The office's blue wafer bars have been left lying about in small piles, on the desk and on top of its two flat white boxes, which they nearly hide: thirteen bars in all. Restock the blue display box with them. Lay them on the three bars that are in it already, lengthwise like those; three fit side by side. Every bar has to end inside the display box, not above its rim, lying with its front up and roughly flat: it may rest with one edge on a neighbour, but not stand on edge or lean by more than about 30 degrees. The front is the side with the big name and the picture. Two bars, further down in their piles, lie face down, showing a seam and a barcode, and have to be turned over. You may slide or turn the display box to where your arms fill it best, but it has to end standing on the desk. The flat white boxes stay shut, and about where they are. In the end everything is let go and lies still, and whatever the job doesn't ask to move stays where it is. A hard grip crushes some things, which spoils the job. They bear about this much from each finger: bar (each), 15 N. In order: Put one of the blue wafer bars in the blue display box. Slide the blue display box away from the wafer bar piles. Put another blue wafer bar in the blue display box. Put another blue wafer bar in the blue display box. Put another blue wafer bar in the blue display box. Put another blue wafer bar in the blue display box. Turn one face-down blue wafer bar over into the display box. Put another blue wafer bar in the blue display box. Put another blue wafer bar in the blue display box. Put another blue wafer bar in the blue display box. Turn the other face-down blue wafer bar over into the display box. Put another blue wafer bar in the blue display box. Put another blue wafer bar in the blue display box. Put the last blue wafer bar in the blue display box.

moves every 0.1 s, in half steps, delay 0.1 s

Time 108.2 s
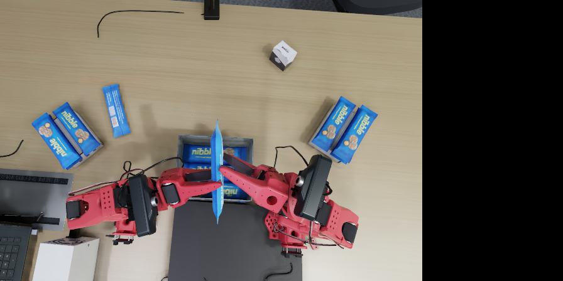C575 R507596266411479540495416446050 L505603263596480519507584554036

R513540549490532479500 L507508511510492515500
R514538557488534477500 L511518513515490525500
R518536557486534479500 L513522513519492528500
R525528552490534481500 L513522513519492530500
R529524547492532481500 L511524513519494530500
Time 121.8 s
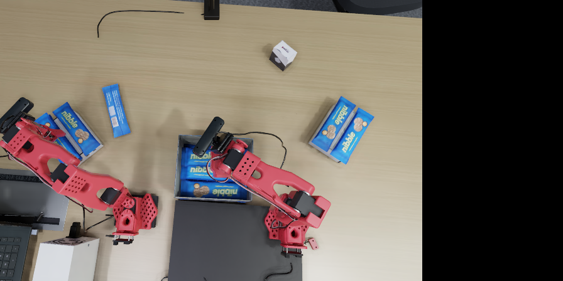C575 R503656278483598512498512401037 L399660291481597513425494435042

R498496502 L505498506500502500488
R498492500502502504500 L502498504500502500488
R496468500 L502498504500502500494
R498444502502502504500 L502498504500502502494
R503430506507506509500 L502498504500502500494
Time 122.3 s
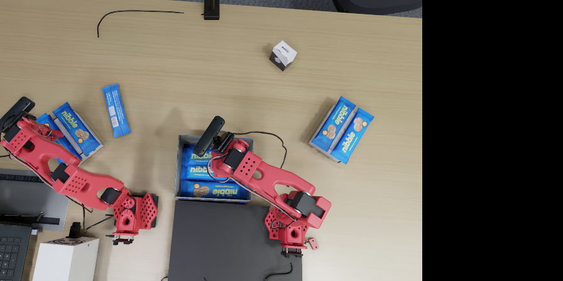C575 R503652277483598512498512401042 L399661292481597514424494435035

R509430507507508513500 L502498504500502500504
R511434509509510513500
R533462525505524508500 L500472504
R552486537500536502500 L501444506500502500500
R554498535498536500500 L514442523502516504500
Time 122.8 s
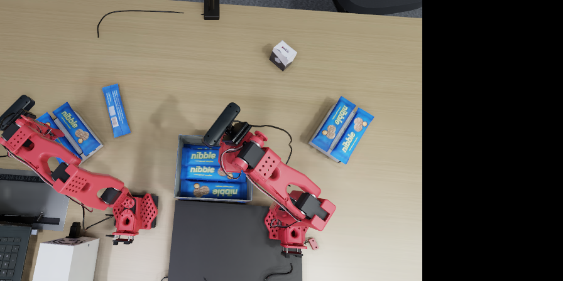C575 R507638281478596519487517402042 L401657292483598513423495436035

R549500527498532500500 L534452535503526506500
R540502522498526500500 L535462533503526506500
R543502524500528500500 L541472532503528506500
R551502525500534500500 L554484535500534502500
R536504516498526500500 L538492522500524500500
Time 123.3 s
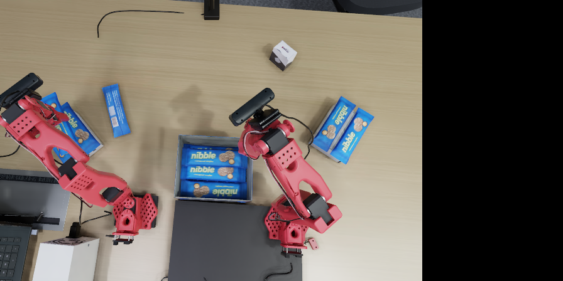C575 R519637289482595525461517409042 L410647301483597518412494453035

R534506517498526500500 L538492518500524502500
R543506524498532502500 L555488525500534502500
R534504517500526502500 L544490520500526502500
R530504517500526502500 L541492512500524502500
R539502526500534504500 L556490516500532502500
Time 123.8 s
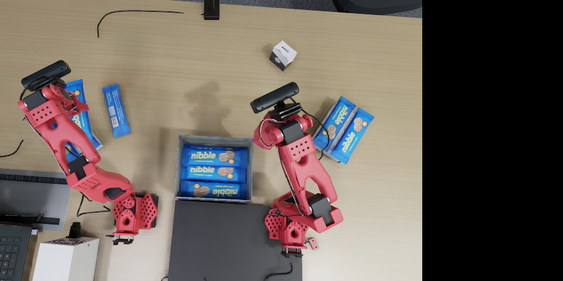C575 R528638293488596527442515420042 L421645307486596523404493474035

R530500521502524502500 L542492514500526502500
R528504519500524502505 L541492508500524502500
R539504524500534504505 L559488508502534502500
R528502519500524502500 L543492508502526502500
R528502519502524504500 L540494502500524502500
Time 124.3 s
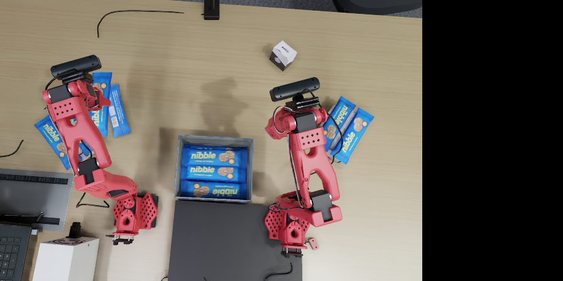C575 R536639297494596527424513436046 L435642310491596527400491498035

R543506524502534504500 L560490500500534502500
R530504517502524502500 L542492500500524502500
R530504515500524502500 L538492496502524502500
R544508520500534504500 L558490492502534502500
R554510521502540504500 L569490489502540502500
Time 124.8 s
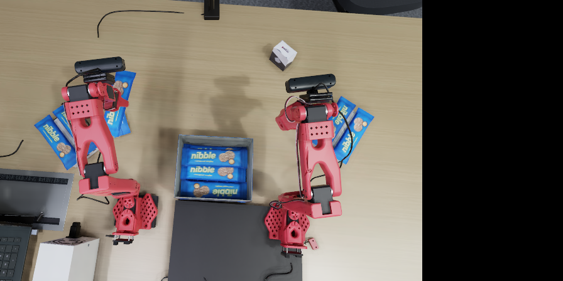C575 R544641301498596526412511454047 L448640310496595530403490521035

R554508517502538504500 L565490485502540502500
R556510512500538504500 L564492479502540502500
R556510512502538504500 L562492478502540502500
R555510509502538504500 L560494474502540502500
R557510506502538504500 L559494472502540502500
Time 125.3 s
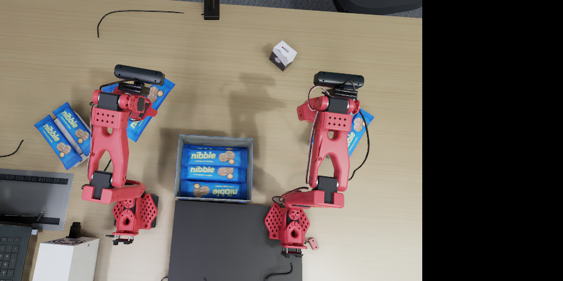C575 R558644304504597525401508486047 L466638306507595532417488554035

R555510505502536504500 L557496470502540502500
R554512501502534504500 L557496466500540502500
R554512497502534502500 L555498464500540502500
R554514495502534502500 L553496463502538500500
R554516493502534502500 L552498459502538500500
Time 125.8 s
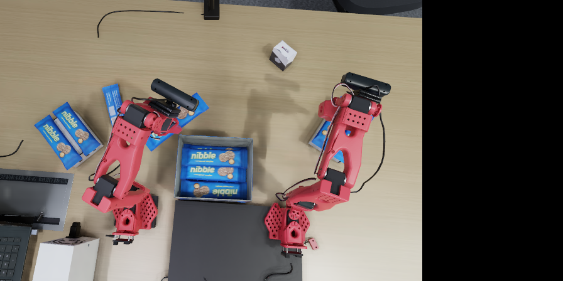C575 R571647304509597522401505516047 L482637297517594529441486580035

R551518491502534502500 L552500457500540500500
R549522487500532504500 L548500453500540500500
R547528483498530504500 L543500451500538500500
R543528484500530502500 L541500448500538500500
R537524484500526502500 L533500450500536500500
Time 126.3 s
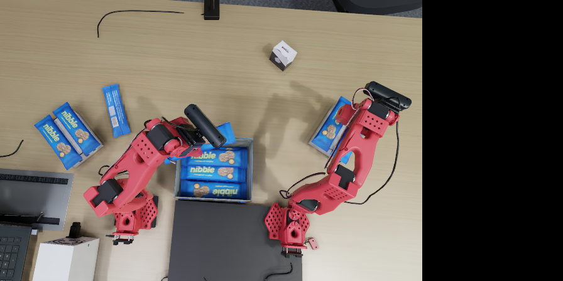C575 R584653301512597520409503542047 L495637284526594521473486595035

R525518487500518502500 L519498468500522500500
R515514492500512502500 L513498473500518500500
R511512493500510502500 L515500470500520500500
R511510493500510502500 L513498473502520500500
R509510493500508500500 L510498479502516500500
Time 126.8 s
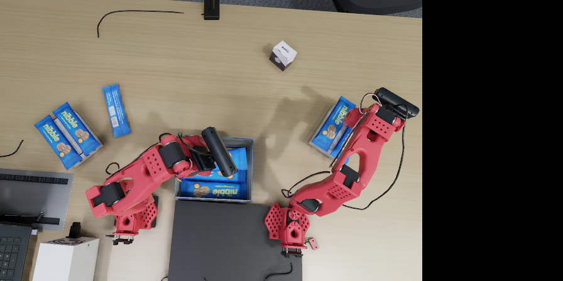C575 R589656300513597519415502552047 L500637275529594515493486599035

R510508495500506500500 L507498485502512500500
R507508493500506500500 L505500487500510500500
R508508495500508500500 L505500487500510500500
R508508495500508500500 L505500487500510500500
R510506495500508500500 L505500485500510500500
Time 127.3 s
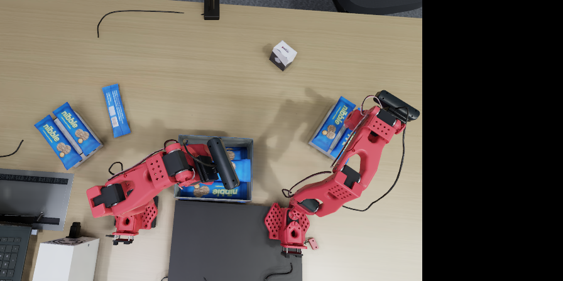C575 R590657299514597518416502555047 L502637271530594512502486599035

R509508493500506500500 L505498485502510500500
R508506495 L503498492500506500500
R504504498
R504504498
R504502498
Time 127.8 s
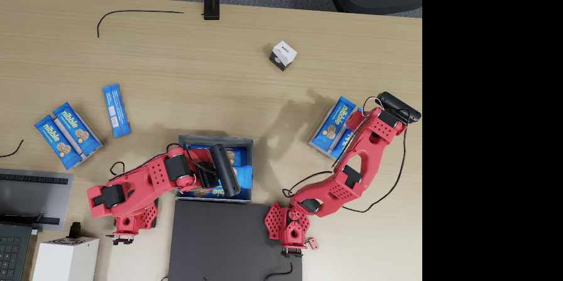C575 R591658298514597518417501556047 L503637268530595511506487599035

R504502498
R504504498
hold
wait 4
R498510500 L502522502496496504500
R498522500 L504544502493492511500
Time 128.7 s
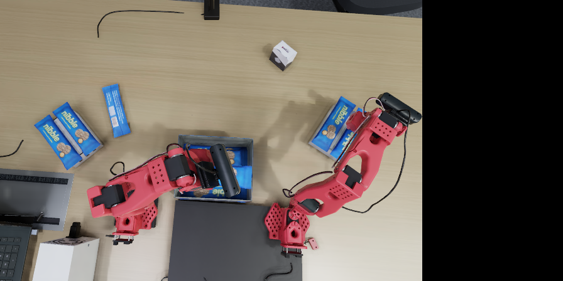C575 R591658298514597518418501557047 L503637268530595511506487599035

R498524498 L501564494493494515500
R498522498 L499572488493496513500
R498514500 L495552490495498509500
R500512500 L495536494
R500512500 L497536494
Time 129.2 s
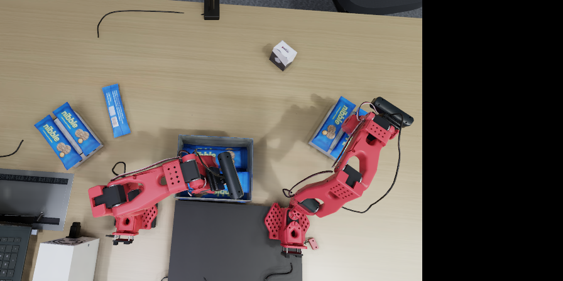C575 R591663298514597518418501557047 L503651267522597507507491599035

R502508498498498500494 L497528494
R504500500500498500494 L498520496
R506496499500498498488 L498512500500496500514
R506494499500498498488 L498506502500496500506
R504496500500498498488 L498498504
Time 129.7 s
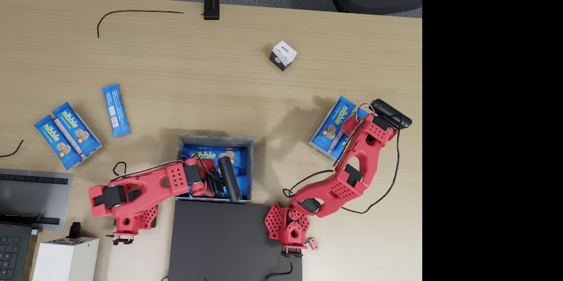C575 R591665298514597517418501558037 L503656266522597507507491599041

R502498502502498498488 L499496506
R500498502500498500494 L498480504
R502496502500498500494 L498466502
R500498500500498500494 L503476506500498500494
R500498502502498498504 L501496508498498504494
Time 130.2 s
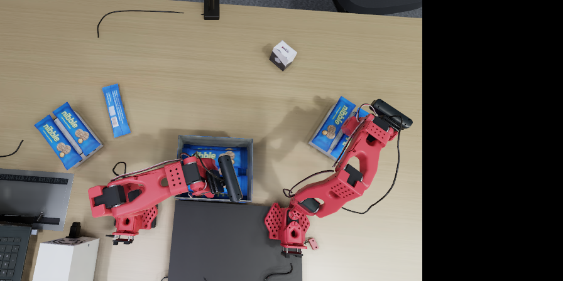C575 R592665298514597518418501558035 L503652266521598507507492599041

R500470502 L499504510497496508488
R500444504 L497502512497496510488
R501438506 L497502512497498510488
R498444504 L499502514497498510488
R498468502 L499504512497498510488
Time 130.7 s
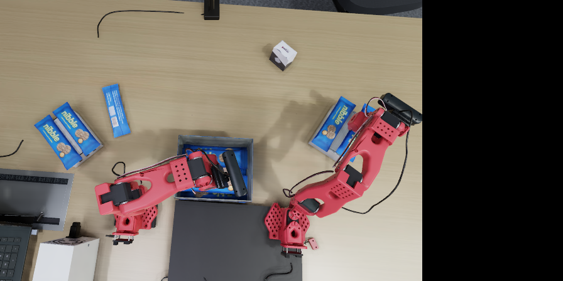C575 R592657297513598516418501557035 L503652268514599505507494600023

R500486504 L499506510499498506489
R498496502 L497514508498498504491
R498496502 L499522506500496502492
L496524504
L494526503
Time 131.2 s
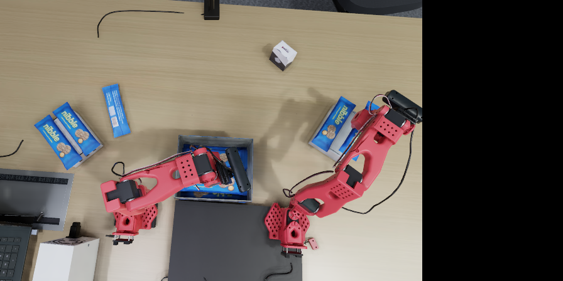C575 R592654298514597517418502558035 L504654269511599504508495600004

L497514512500498502520
L498504522500498502521
L498500524500496502526
L498500522500496502515
L499472514502498498508
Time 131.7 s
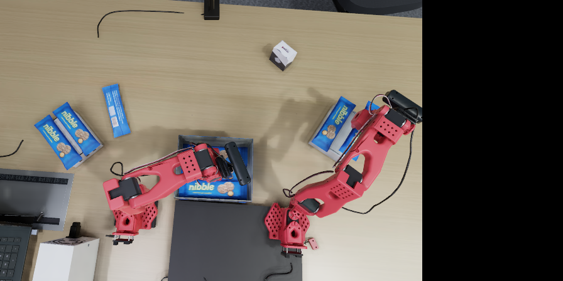C575 R592654297514597517418502558035 L503656272510599504508495600028

L501446508503498494500
R484498506498490500500 L503434508508498481500
R469498511496480500500 L503428508513500471500
R473500511498482500500 L501450506510498479500
R463496514498478500500 L485466526509486485500
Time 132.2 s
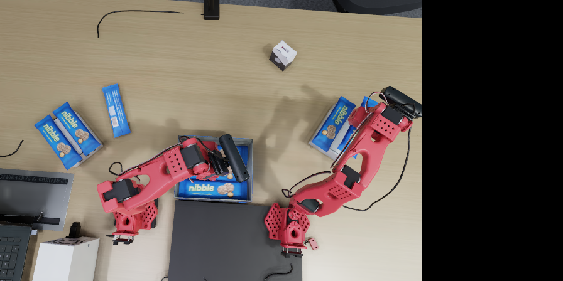C575 R589652299514597520414502552035 L504643273522597510508488599032

R444488522498466498500 L470468545509474485500
R432486523498458498500 L459482552505466491500
R435490517496460498500 L453500553500462502500
R435490513498462498500 L449504549498460502500
R437488508498462498500 L448504545498462502500
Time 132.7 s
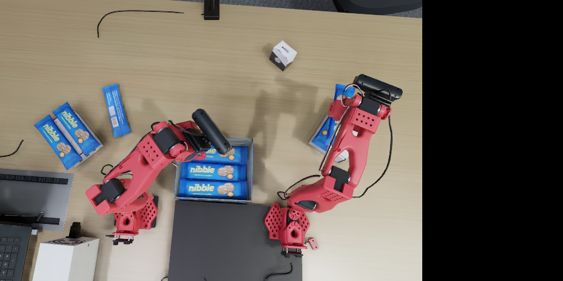C575 R575648305510596524403505523035 L496637285526594521481483597032

R436488504498460498500 L446504544498462502500
R436490502498460498500 L442504540498460500500
R438490498498462498500 L445504536500460498505
R437492494498462498500 L449504535500460498505
R439490490500460496500 L449510537500460498507
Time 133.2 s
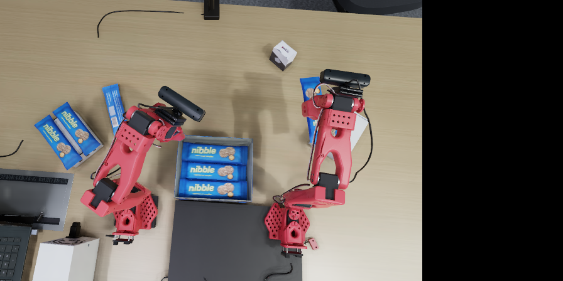C575 R558643306504596528401508489035 L482638295517595528451484585035

R438492486500460496500 L452514539500460496505
R442492482498460496500 L454518539500458496507
R444494480498462496500 L458522538499458494505
R444494480500462498500 L458526538499460494507
R443496476498460496500 L458528540501460494505
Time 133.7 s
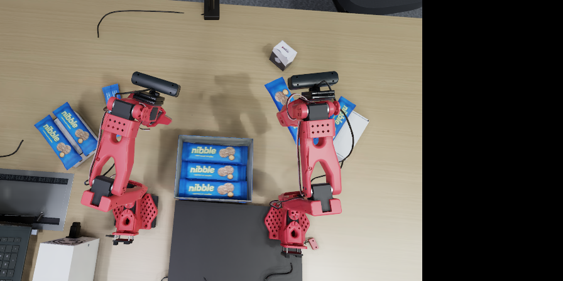C575 R542640302497595530411511455035 L471640306510593536425484564044

R445496473498460496500 L456530539501460494500
R445496471500460498500 L453530537501460494500
R447500469500462498500 L449530533501460494500
R446502467498462496500 L447532530501460494500
R446502465498460496500 L444534526501460492500
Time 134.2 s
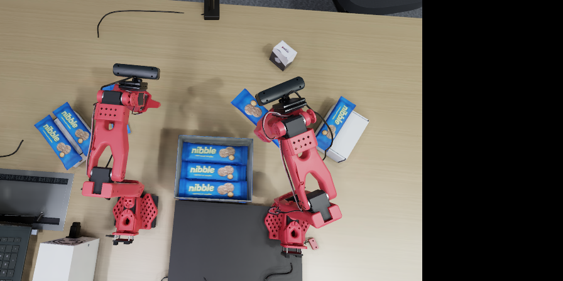C575 R527638295488595529433513427035 L459646316503591542407487535048

R446500463500460498500 L444534524503460492500
R448502459498460498500 L440534520503460494500
R447506457498460496500 L439536514503460494500
R449504455498462498500 L437540510503460494500
R453504454498464498500 L440540506503462494500
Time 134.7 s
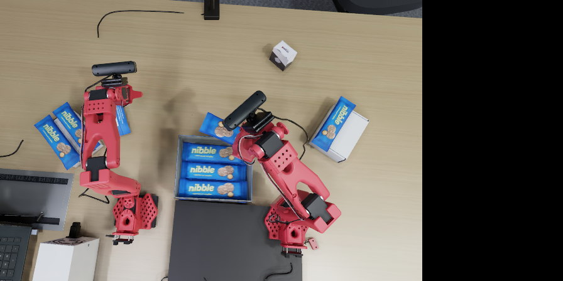C575 R513637285479595523463514408035 L445654323494588546400492502048

R471504471498478498500 L462528500500476496500
R479506476498482496500 L470528497500480496500
R479506472498480496500 L466530499504478496500
R481506472498480498500 L465532493500478496500
R484504480500486498500 L473526495500482496500
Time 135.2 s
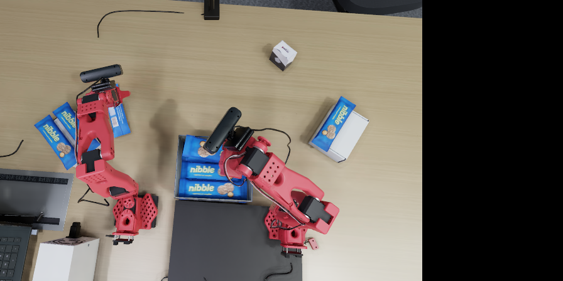C575 R506637277475595518483514402035 L435661324487587548402495482048

R488504485498488498500 L479520494500486496500
R491504487498490498500 L483518494500488498500
R493504489500492498500 L485516493500490498500
R493504489500492498500 L485518491498490496500
R493504489500492498500 L483518492498488496500
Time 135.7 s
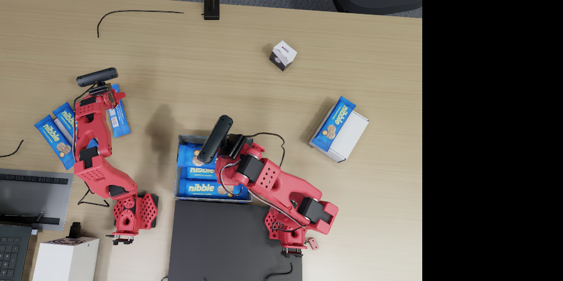C575 R503637273473595516491514401035 L432664324485586548403496475048

R493504489500492498500 L485516493500488496500
R493504489500492498500 L485516493500490498500
R495504492500494496500 L489512493500492498500
R498504496 L493508493498494498500
R500504498 L495506494
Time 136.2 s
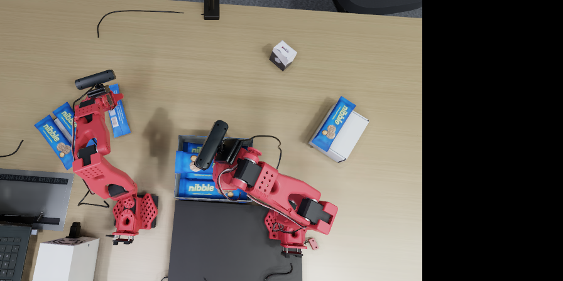C575 R502637271473595515496514401035 L429666324483586548404497471048

R500504498 L495506494498494498500
R500504498 L495506494
R500504500 L495506494
L495506494
L498502498
hold
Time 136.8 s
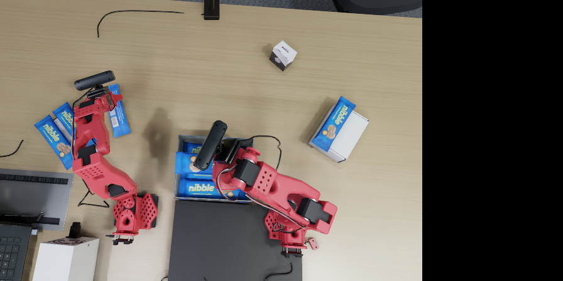C575 R502638271473595514497514401035 L429667323483587547405498470048

hold
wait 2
R502520498498502496500 L500512500
R506540497495504492500 L498524500
R506556495493504489500 L500528496
R501562494493504489500 L500524498
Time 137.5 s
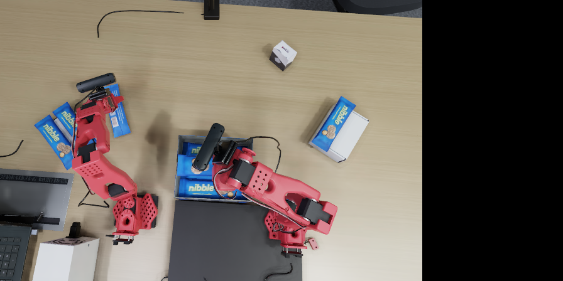C575 R503643270479597511497511401035 L429670323483587547405498469048

R499548494495504492500 L502520500
R502532496 L502516500
R500520500 L506508501500502500494
R500516502 L510502503500504500494
R498508502500502502514 L510500503500502500488
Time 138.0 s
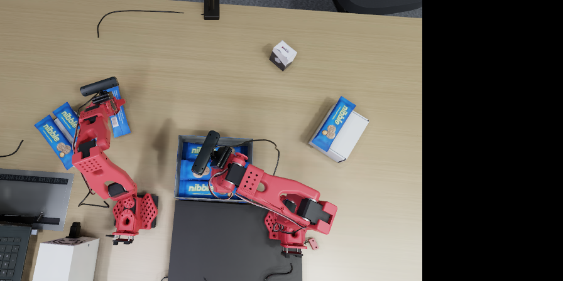C575 R503652269483598509497509400035 L429674323483587547405498469045

R500502500500502502509 L508500503502502500488
R498496500500502504505 L508500503500504500488
R498494498 L508498503500504500488
R498472500500500504500 L508500503500502500494
R498450502 L508500503500502500494
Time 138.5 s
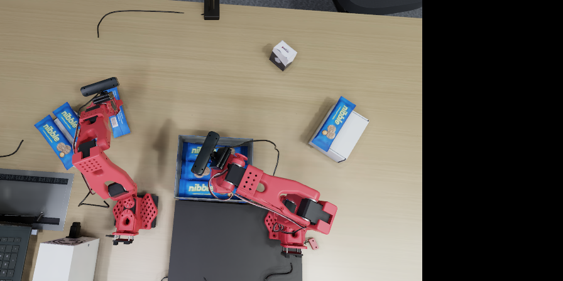C575 R503652269483598509497508400044 L429674323483587547405498468036

R496434502506504516500 L506498503500504500494
R496428500511508529500 L504498502500502500504
R498450500508508523500
R500472498504512520500 L501468506504502502500
R500476496502518524500 L501440510
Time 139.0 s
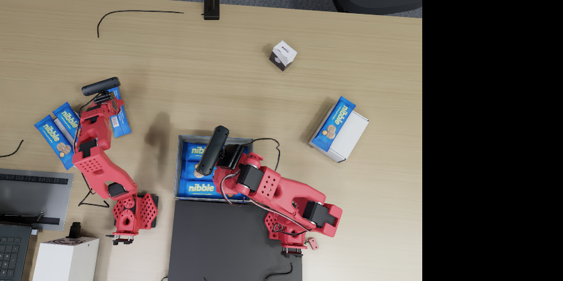C575 R502638269469594515492513401044 L430674323484587546405499469036

R500484496502512520500 L499450510
R500492498500512516504 L511450511512500501500
R500486498500514520500 L527440509516502498500
R500486496500514522500 L531436509516504498500
R500488496498514520500 L535444505518504498500
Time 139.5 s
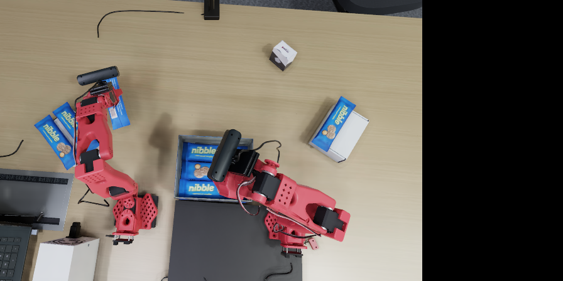C575 R503633268456587521478512403047 L434660325485583553404501471036

R500488496498514520500 L541444508526504497500
R500488496498512522500 L543444510526504495500
R500488496496514522505 L543444504525504493500
R500488496496514524505 L544444498525506493500
R502488496496512522500 L544450496523508492500
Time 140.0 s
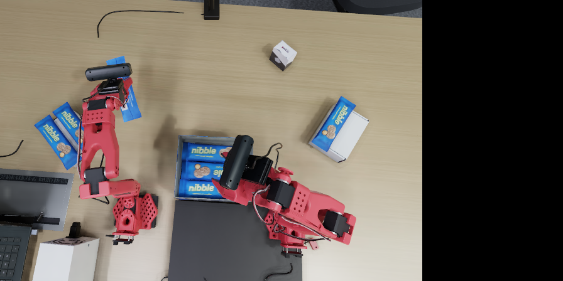C575 R503630267442578525465505406050 L445645327491571570403511477036

R502490496494512523500 L543448492525506489500
R499488494494512525500 L545446487525508487500
R502490496494510523500 L539454488521508490500
R502490496494510523500 L539456484521508488500
R500488496492510525500 L542452478522508484500
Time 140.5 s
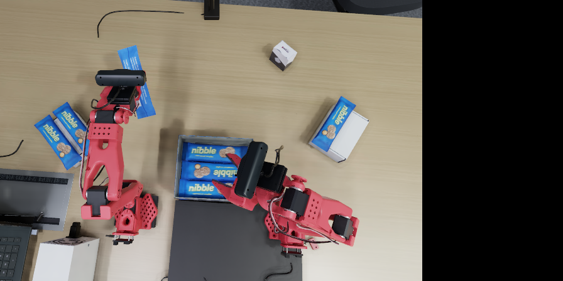C575 R503627266430566529457493410052 L457633324503556583404524487036

R500490496494508523500 L534460480521508486500
R500488496492510523500 L532462477519508486500
R500486496489510527500 L537456468522512482500
R500488498494508521500 L528464475517510486500
R498490496492506521500 L525468473515508484500
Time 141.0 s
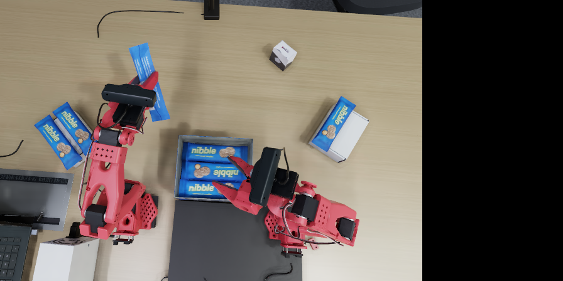C575 R503623265420552531453478415052 L467622318517538591408538502036

R498484496489508529500 L532456463522512478500
R500488498492506521500 L521470472515510486500
R498488496490504521500 L519476470513510485500
R497482494487506529500 L526464457518516476500
R497478494485506534500 L531462451517520474500
